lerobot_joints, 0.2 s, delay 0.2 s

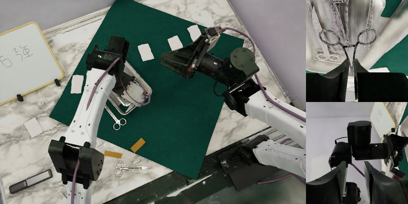R joints 8 77 33 43 -29 90, 366 -139 248, 80 60 -2, -2 -1 -100, 34. L joints -37 144 136 -79 -1 110, 433 36 55, 4 -2 -100, -56 83 -3, 11. Camera 155 -2 774, 21 -9 -97, -40 -91 0
{"right_j1.pos": 8.1, "right_j2.pos": 77.2, "right_j3.pos": 33.3, "right_j4.pos": 43.2, "right_j5.pos": -29.4, "right_j6.pos": 89.8, "right_grip.pos": 39, "left_j1.pos": -36.7, "left_j2.pos": 144.3, "left_j3.pos": 136.4, "left_j4.pos": -79.5, "left_j5.pos": -0.6, "left_j6.pos": 110.0, "left_grip.pos": 13}

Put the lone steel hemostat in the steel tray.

{"right_j1.pos": 8.0, "right_j2.pos": 77.2, "right_j3.pos": 33.3, "right_j4.pos": 43.2, "right_j5.pos": -29.4, "right_j6.pos": 89.8, "right_grip.pos": 39, "left_j1.pos": -36.5, "left_j2.pos": 145.2, "left_j3.pos": 134.3, "left_j4.pos": -79.7, "left_j5.pos": -0.2, "left_j6.pos": 109.6, "left_grip.pos": 0}
